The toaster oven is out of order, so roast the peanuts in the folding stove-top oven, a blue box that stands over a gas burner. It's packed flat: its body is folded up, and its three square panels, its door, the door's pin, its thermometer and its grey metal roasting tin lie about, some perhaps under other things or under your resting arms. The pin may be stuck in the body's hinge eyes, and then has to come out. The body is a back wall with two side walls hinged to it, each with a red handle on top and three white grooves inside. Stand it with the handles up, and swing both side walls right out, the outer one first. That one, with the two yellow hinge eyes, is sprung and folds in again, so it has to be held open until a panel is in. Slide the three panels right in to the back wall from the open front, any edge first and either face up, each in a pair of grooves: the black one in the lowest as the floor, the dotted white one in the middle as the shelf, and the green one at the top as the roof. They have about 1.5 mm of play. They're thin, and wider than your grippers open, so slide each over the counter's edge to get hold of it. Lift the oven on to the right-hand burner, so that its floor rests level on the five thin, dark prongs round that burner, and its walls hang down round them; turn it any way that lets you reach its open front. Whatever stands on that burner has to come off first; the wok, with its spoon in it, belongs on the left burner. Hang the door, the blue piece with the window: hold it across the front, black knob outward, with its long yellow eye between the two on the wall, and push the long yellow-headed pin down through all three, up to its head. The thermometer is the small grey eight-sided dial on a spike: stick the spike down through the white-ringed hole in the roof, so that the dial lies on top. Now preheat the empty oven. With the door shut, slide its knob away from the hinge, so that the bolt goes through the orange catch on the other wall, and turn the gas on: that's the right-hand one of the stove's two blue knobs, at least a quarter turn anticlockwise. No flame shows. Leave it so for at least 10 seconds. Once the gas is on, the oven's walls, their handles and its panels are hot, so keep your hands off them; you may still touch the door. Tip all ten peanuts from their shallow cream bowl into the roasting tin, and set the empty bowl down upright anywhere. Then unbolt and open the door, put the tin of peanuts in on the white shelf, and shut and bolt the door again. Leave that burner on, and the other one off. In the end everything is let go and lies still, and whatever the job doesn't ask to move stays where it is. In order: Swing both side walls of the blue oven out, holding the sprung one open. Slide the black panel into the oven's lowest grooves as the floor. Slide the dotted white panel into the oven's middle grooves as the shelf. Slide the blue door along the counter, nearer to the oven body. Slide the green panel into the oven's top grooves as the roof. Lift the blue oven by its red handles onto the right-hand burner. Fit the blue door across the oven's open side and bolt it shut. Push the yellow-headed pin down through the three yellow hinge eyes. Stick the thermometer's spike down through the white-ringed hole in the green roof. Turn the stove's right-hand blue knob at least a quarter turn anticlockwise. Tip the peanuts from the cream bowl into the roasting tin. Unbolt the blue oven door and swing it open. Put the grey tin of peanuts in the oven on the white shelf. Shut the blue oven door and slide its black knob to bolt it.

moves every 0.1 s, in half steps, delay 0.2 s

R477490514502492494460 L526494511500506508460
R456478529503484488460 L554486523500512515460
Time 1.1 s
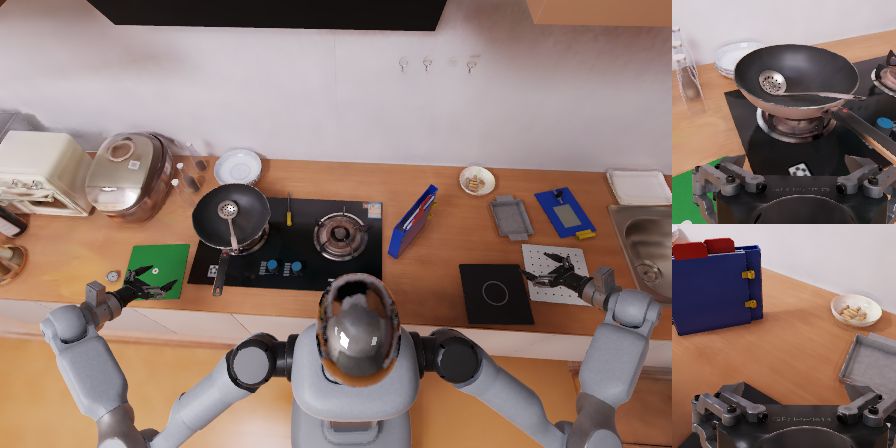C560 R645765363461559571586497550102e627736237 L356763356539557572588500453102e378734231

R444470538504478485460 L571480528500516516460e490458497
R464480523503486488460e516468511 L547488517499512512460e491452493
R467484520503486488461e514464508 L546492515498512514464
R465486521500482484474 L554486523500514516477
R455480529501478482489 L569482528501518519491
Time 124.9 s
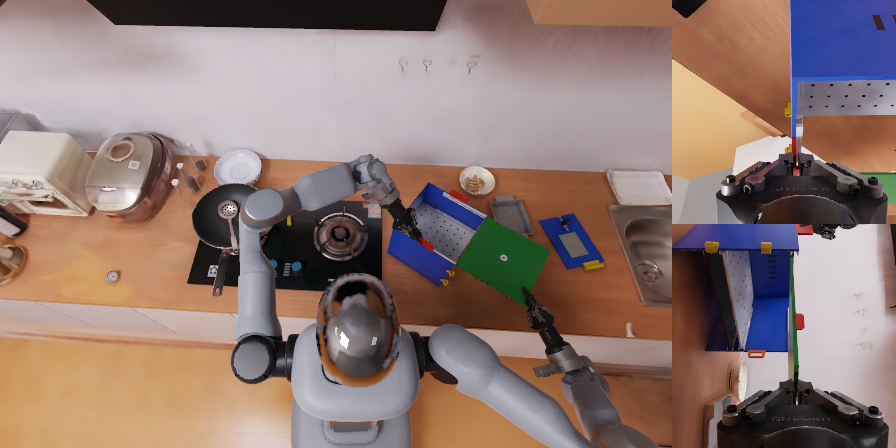C560 R633767341473499596500400499004e621693227 L563764377559565452564499577006e440695366

R474498503501500502497 L497502495
R476496504 L497502495
R476496504501502502497e498492499 L497502495
R476496504 L497502495
R477498502 L497502495
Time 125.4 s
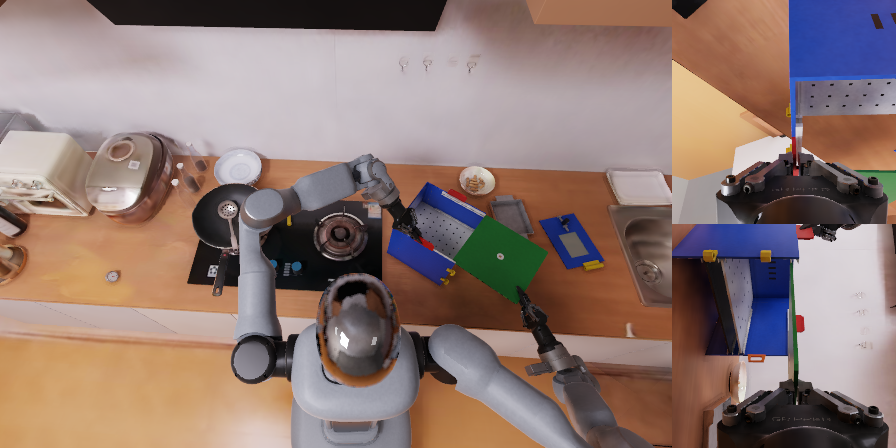C560 R630767342475499597500400499004e620692226 L563764378559565452563499577006e440695366

R477498502499500502497 L497502495
R481498501 L497502495
R485498500 L497502495
R489498501 L497502495
R489498501 L497502495
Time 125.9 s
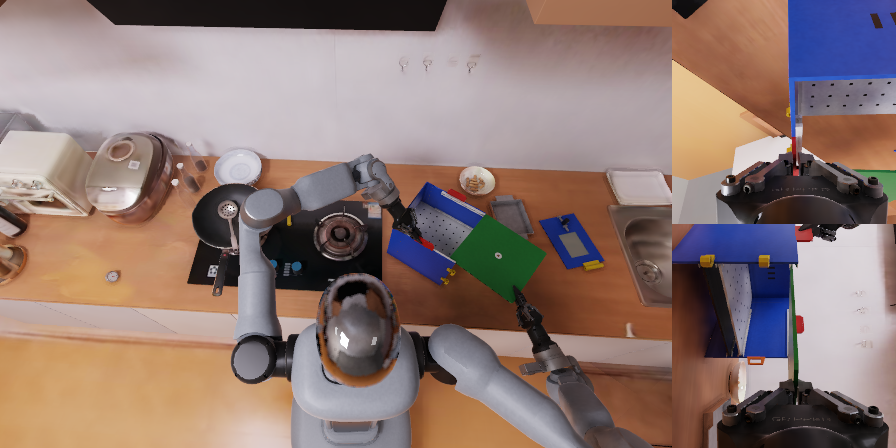C560 R628766342477499597501400499004e619691225 L563764378559565452563499577007e440695366

R491498502 L499502498
R493498502 L499502498
R494498500 L499502498
R494498500
R496498501
R496498501
R496498501
R496498501
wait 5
R508500494
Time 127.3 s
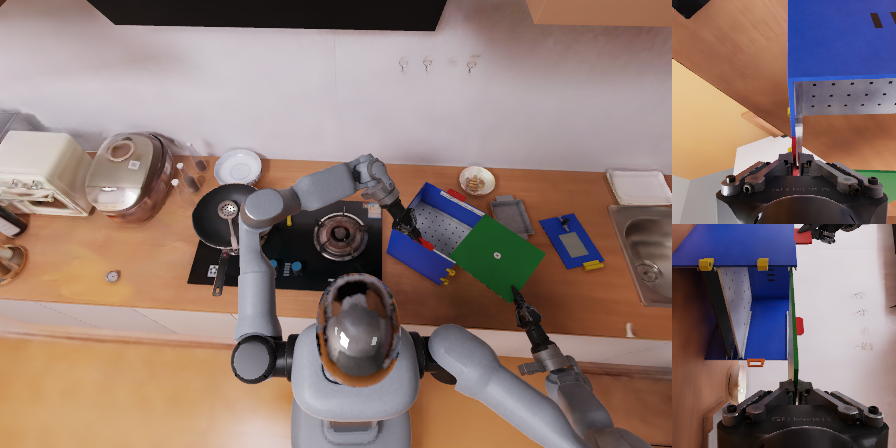C560 R626766342477499597501400499004e619691225 L562764377559565452564500577007e440695366

R518500486
R528502483
R532504482
R535506481
R536506481499500498497
R537506487499494498497
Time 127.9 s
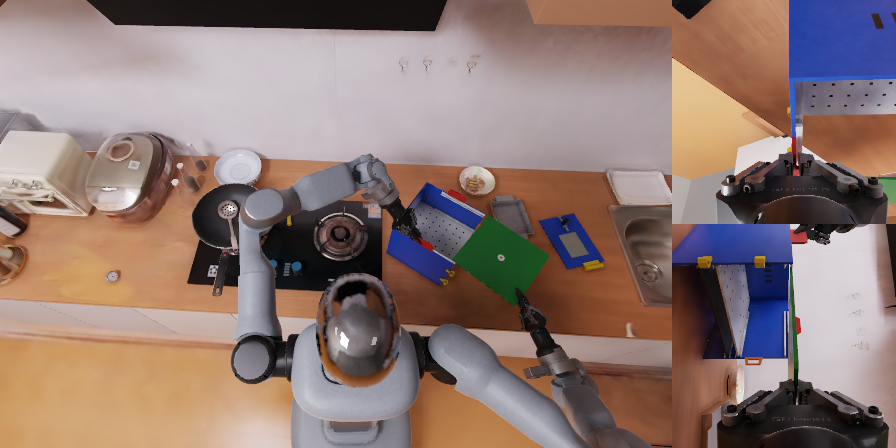C560 R630765339475498597502400498004e620691226 L562764377558565451564500577007e440695366

R537504494499490498497
R535504495501490498497
R526504497
R524504496499498498497
R522504496499496498497
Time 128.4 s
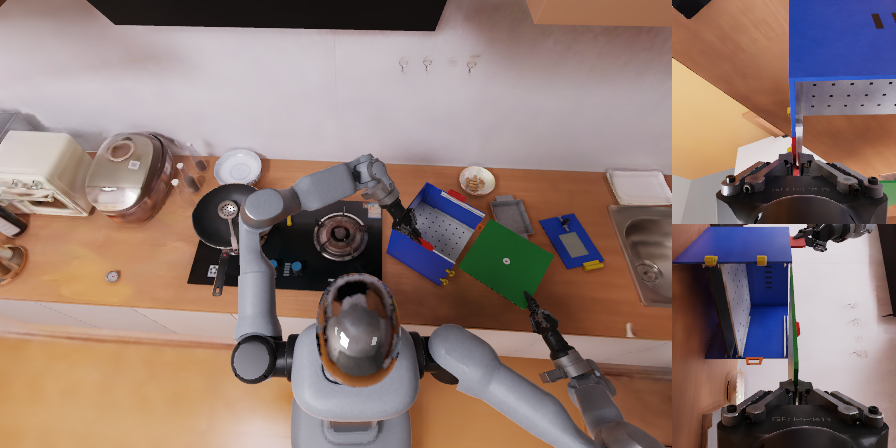C560 R635766337467498594502400498004e623693229 L562764377558565451564500577007e440695366

R526502497499496498497
R524502496499496498497
R524502496501496498497
R521504498501496498497
R517504499
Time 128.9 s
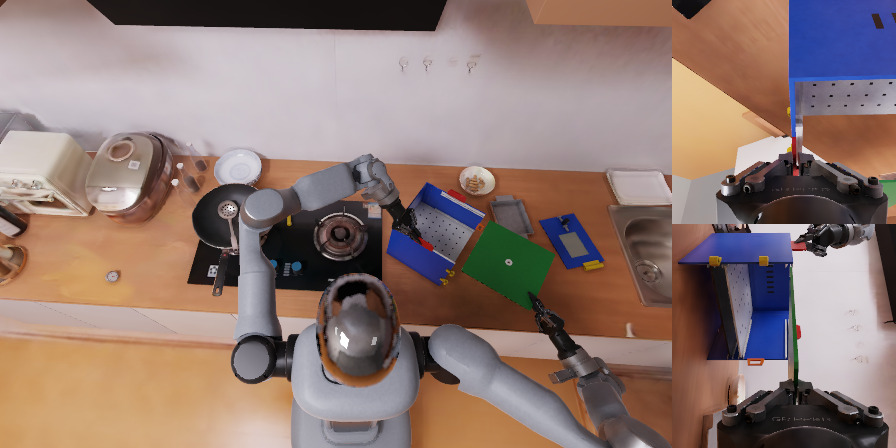C560 R638766336461498592502400498004e625694231 L562764377558565451564500577007e440695366

R513504497
R511502497
R511502499
R509502498
R509502498
R509502498
R509502498
R509502498
R509502498
R507502498
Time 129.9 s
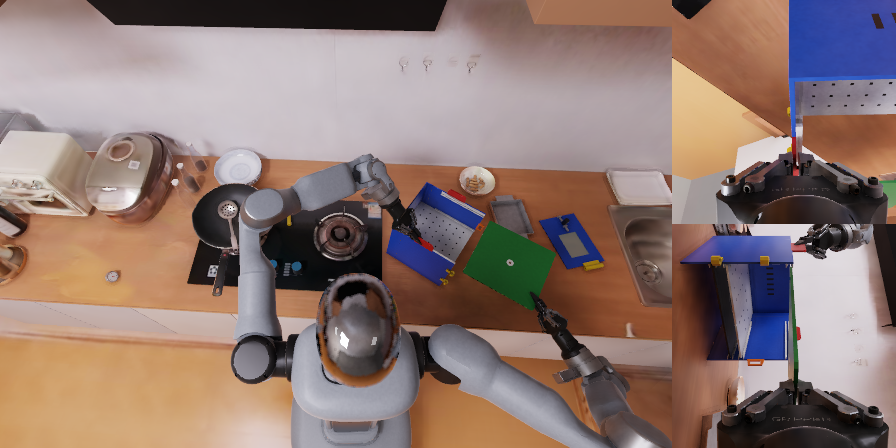C560 R639766336460498592501400499004e626695232 L562764377558565451564500577007e440695366

hold
hold
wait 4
R503500505500498500497 L501502502500496500494
R507500510500496500497 L501502502500492500494
R505500512500494500497 L501502502500492500494
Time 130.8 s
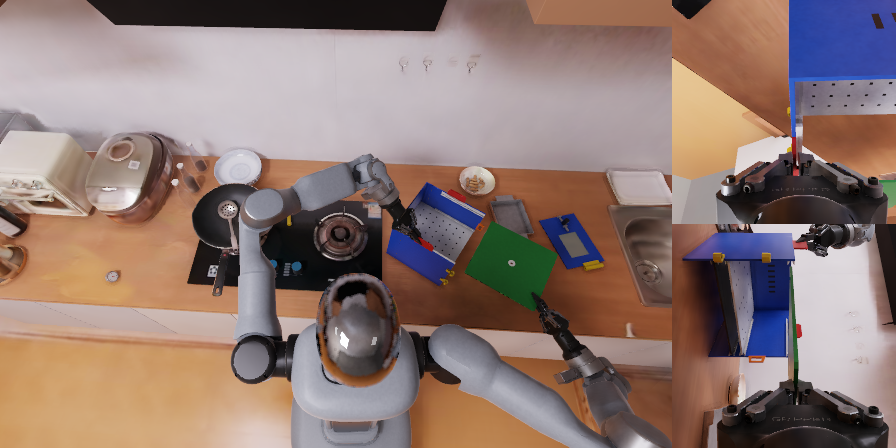C560 R640766336461499592501400499004e626695233 L562764377559565451564500577007e440695366

R504500509 L499502502500494500494
R498500508 Le487514501
R493498509 Le489518501
R489498509
R488498507
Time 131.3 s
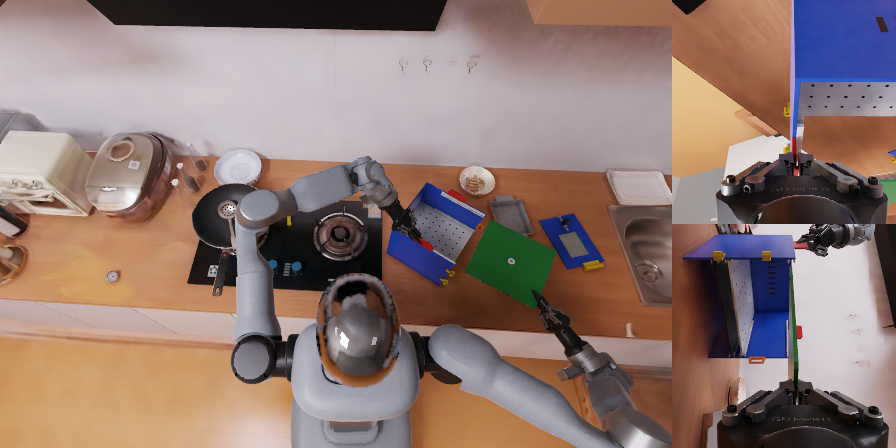C560 R641767339458499591501400499004e628696235 L562764377561565454560500580006e437696366

R488500507
R490498507
R493498504
Le494512500
Le494512500
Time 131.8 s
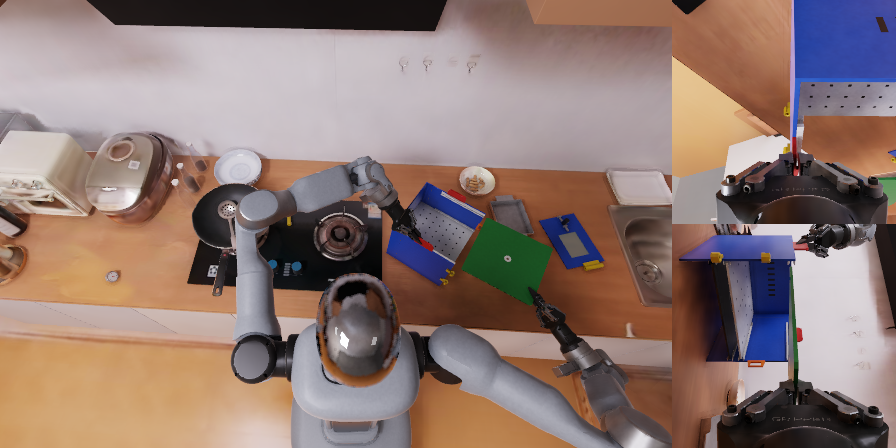C560 R638766340458498591501400499004e628696235 L562764377561565454560500580006e437697366

hold
hold
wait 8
R498500501
R493500504
R490498506
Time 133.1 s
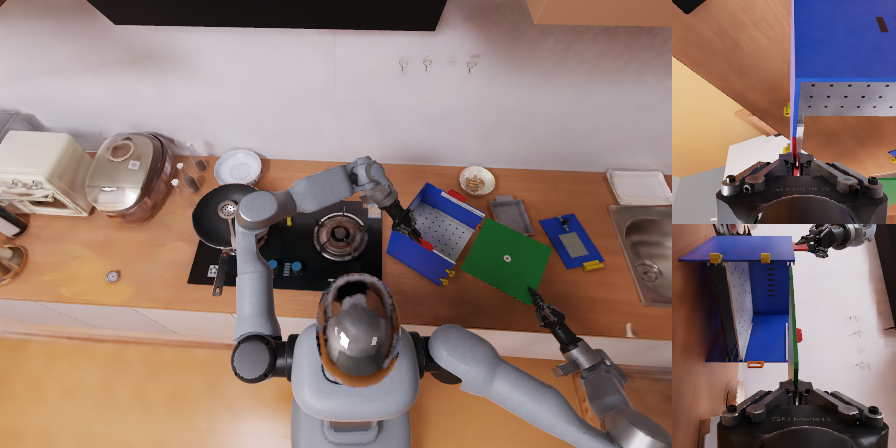C560 R638766340458498591501400499004e628696234 L562764377561565454560500580006e436698367

R490498506
R490500506
R490500507
R495500505
hold
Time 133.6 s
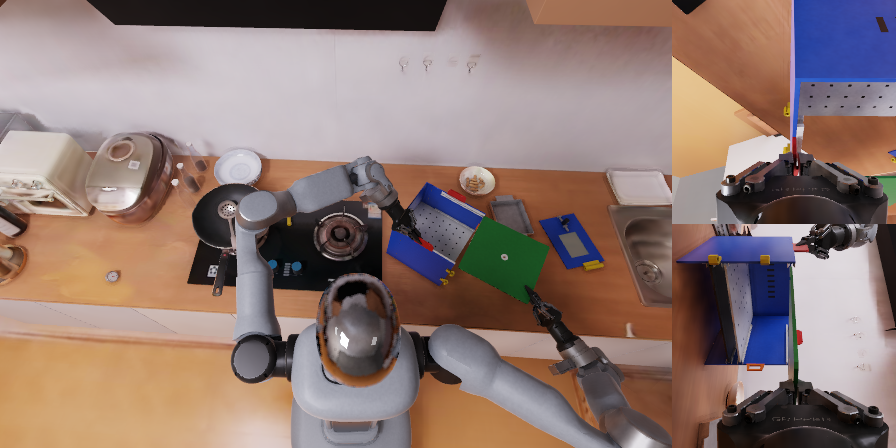C560 R636766342458499591501400499004e628696234 L562764377561565454560500580006e436698367

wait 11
R498500506
R497498512499498502497
R497498512
R497498510
R492500508500502500497
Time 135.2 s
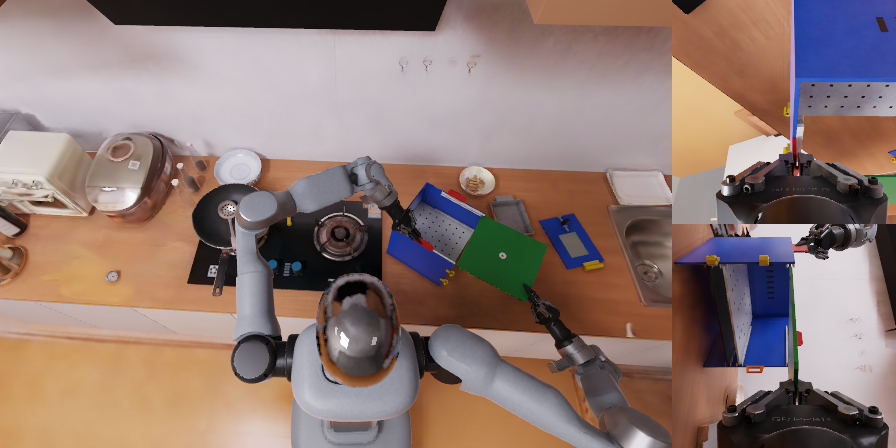C560 R635766344457498590502400499004e628696234 L562764377561565454560500580006e436698367

R481498509500504500497
R476498506500506500497
R478498504
R484498504e499490504
R487500503500502500497e499490504
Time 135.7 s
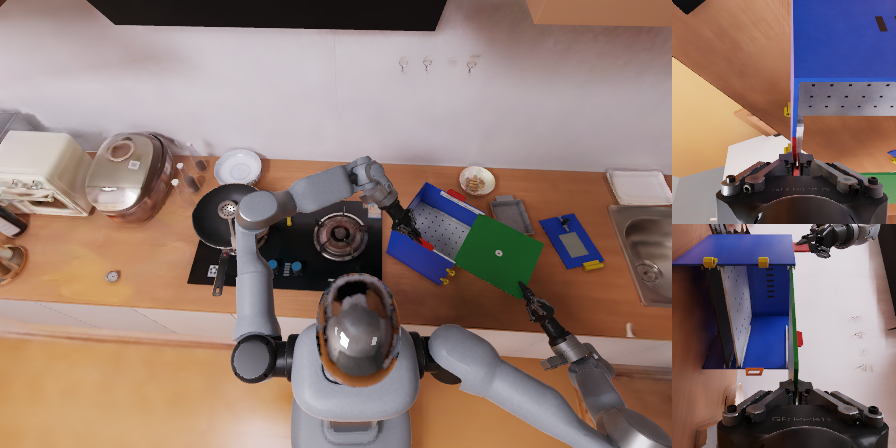C560 R631766345460498592501400499004e627695234 L562764377561565454560500580006e436698367

R485500502500504500497
R485498500
R488498499
R486500498499504502497
R485500500
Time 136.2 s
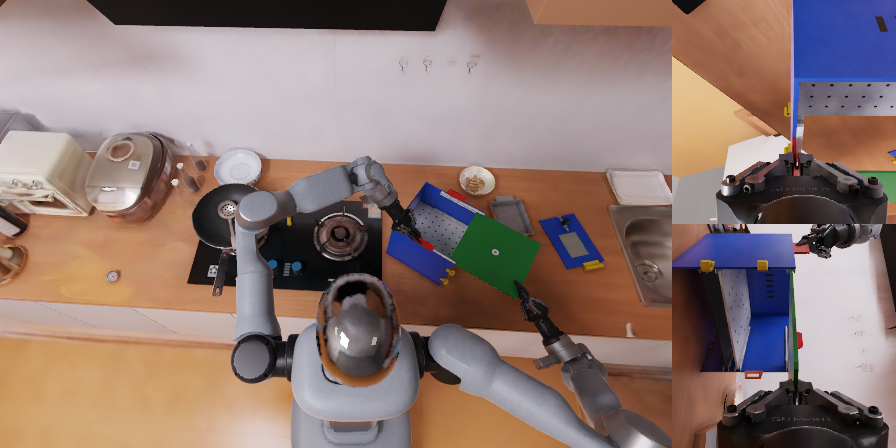C560 R629766346462498593501400499004e626693233 L562764377561565454560500580006e436698367

R488500499
R494498500
R496498499
hold
hold
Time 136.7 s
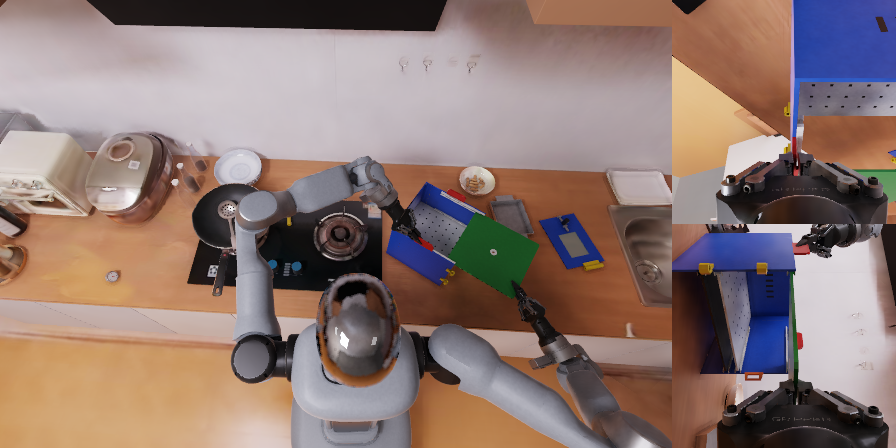C560 R627766346464498593502400499004e625693232 L562764377561565454560500580006e436698367

R482498512
R466498524
R449500535
R439500541
R434498544
R434498544e514498523
R434498544e517500528
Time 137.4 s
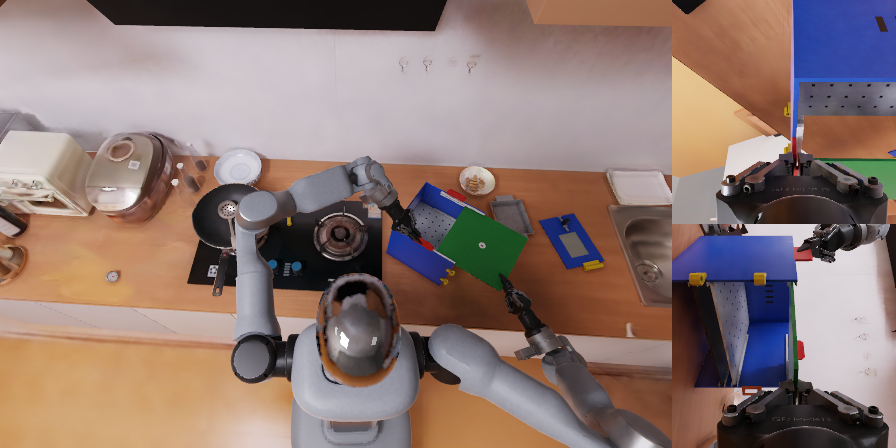C560 R616766354465498594502400499004e626693234 L562764377561565454560500580006e436698367

R434500542
R434498542
R434498544
R439498539
R458500524e516504525
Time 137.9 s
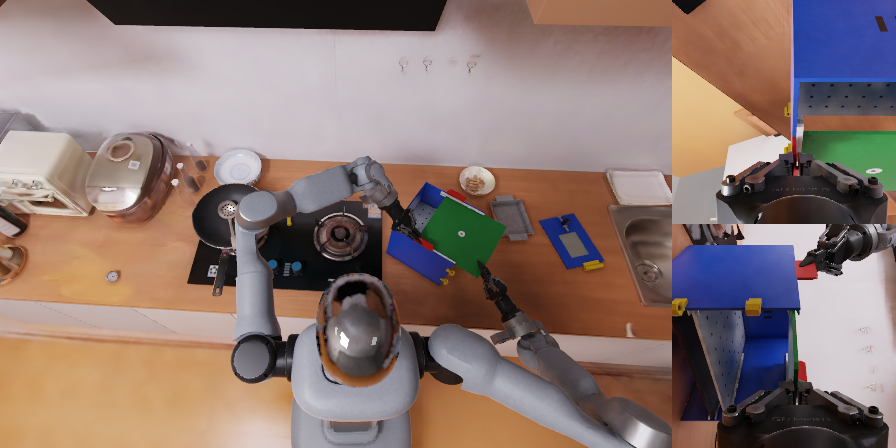C560 R601766365465498594501400499004e630695239 L562764377561564454560500580006e436698367

R465500519e514502525
R465500521
R465500519
R473500515
R478500512
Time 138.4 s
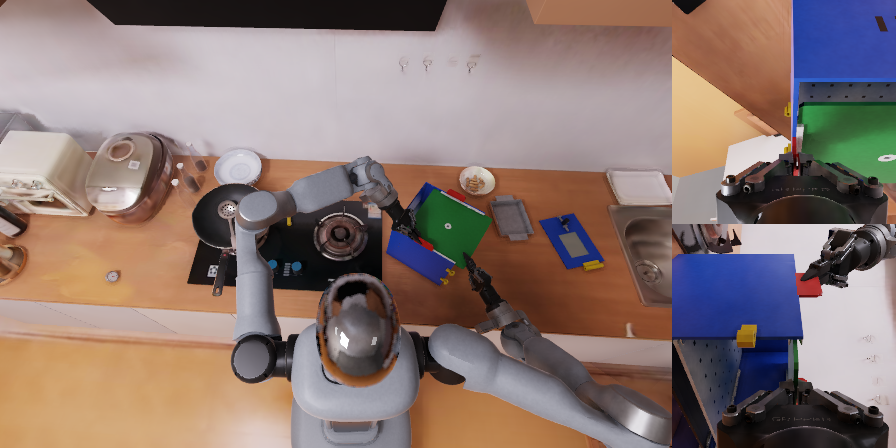C560 R593766371464498593502400499004e633697244 L562764377561564454560500580006e436698367

R481500509
R483500508
R485500508
R486500506
R484500506
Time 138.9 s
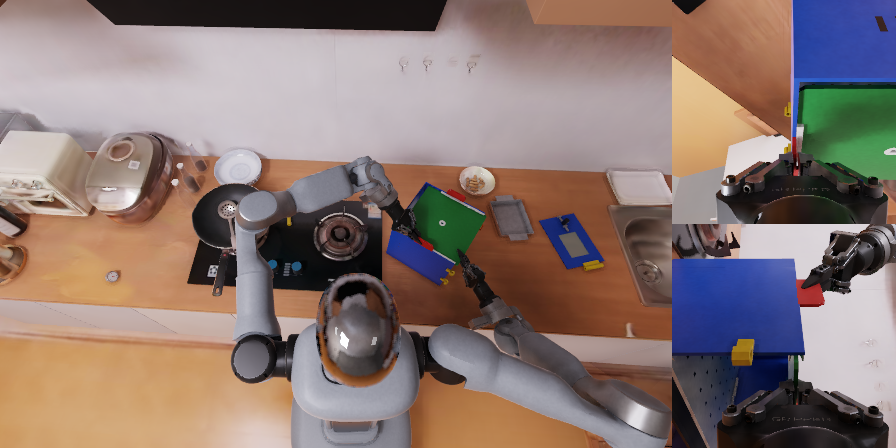C560 R589766374464498593502400499004e635699246 L562764377561564454560500580006e436698367

R486500506
R489500503
R494500500
R496500501
R496500501
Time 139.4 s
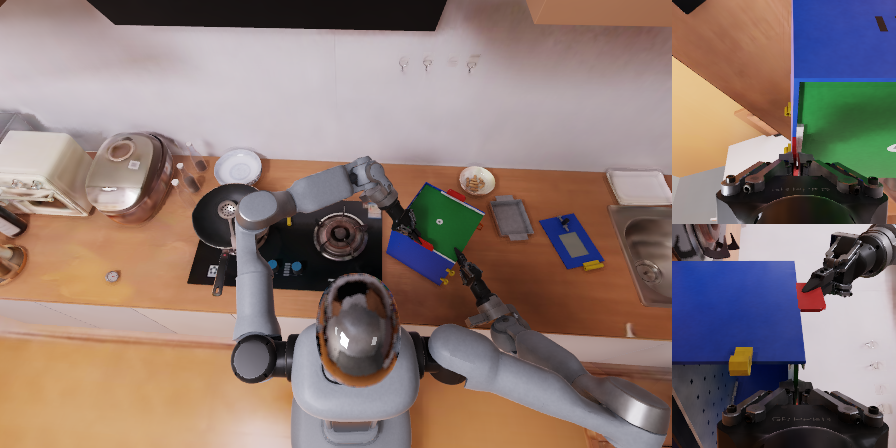C560 R587766375464498593502400499004e635699247 L562764377561564454560500580006e436698367

R496500501
R496500501
R496500501
R496500499
R496500499
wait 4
R498500499500500500519
R498500499500500500519
R500502500501500498514
R504504499
R506504500
R508504500
R508504500
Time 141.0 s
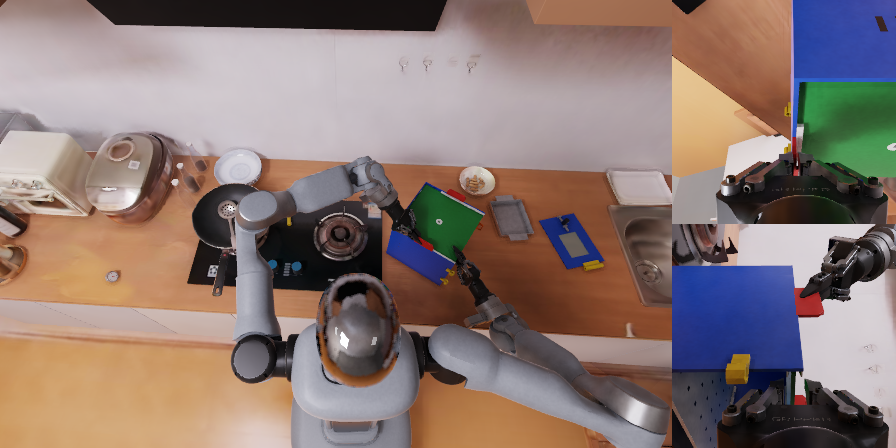C560 R586765375463498593502400498021e635699247 L562764377561564454560500580006e436698367

R508504500
R508504500
R508504500
R508504500
R519504491
R531502479
R541502472
R545502471
R536502481496502499500
R525500492492502500500
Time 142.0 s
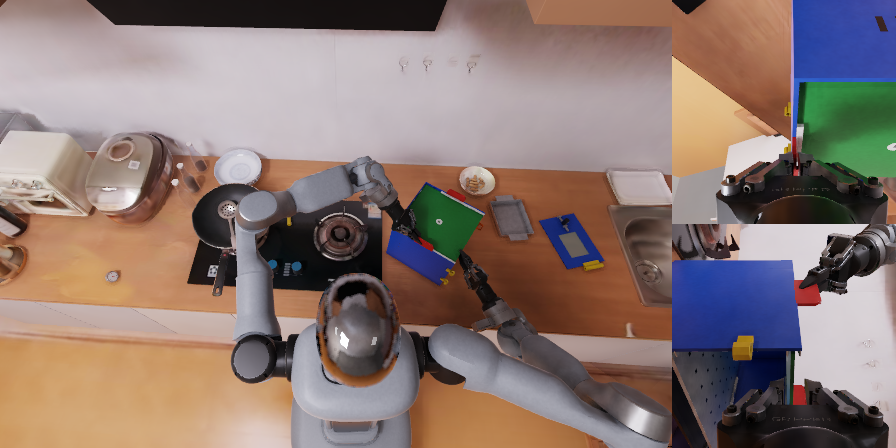C560 R593765370463498593502400498021e632696243 L562764377561564454560500580006e436698367

R516492502479504500500
R512488508469506500500e465444469
R506478510467506499500e463438475
R503482511465506499500
R503476513467506499500
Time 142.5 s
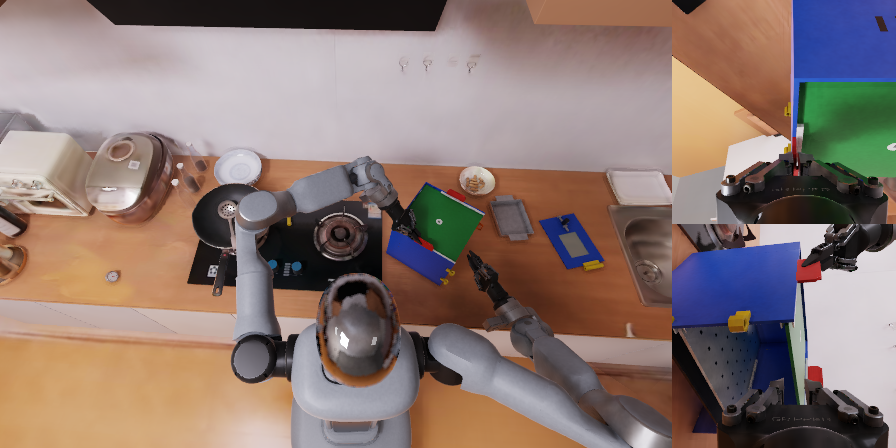C560 R599766370468519593503402521021e626687237 L562764377561564454560500580006e436698367

R504476516467504499500
R506476516466506497500
R507478519466508495500
R505478520468506495500
R507478521468506497500e505468535
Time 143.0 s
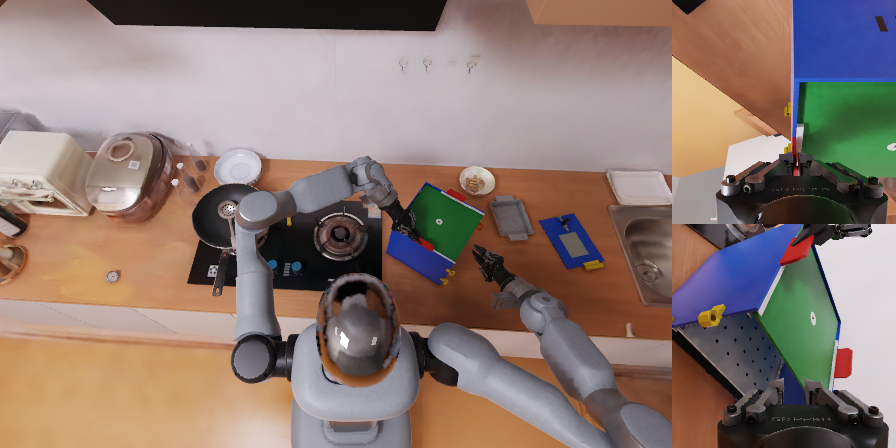C560 R602762374476550583505415552021e621677236 L562764377561564454560500580006e436698367

R511478526468510497500e514472546
R513480528466512495500
R507480533468512497500
R506478537469512498500
R505480541469514500500
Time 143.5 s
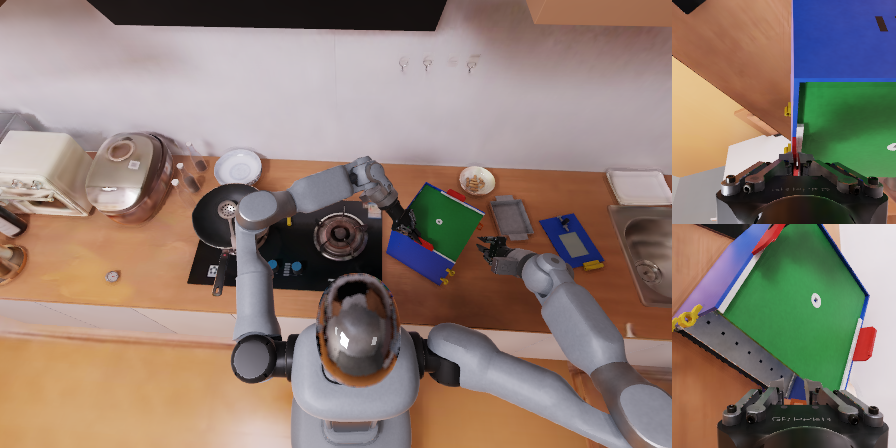C560 R605758379485575565511436576021e625673247 L562764377561564454560500580006e436698367

R504482545470516502500
R500486552471518506500
R496488557473520509500
R493490562477520514500
R492494564478522519500
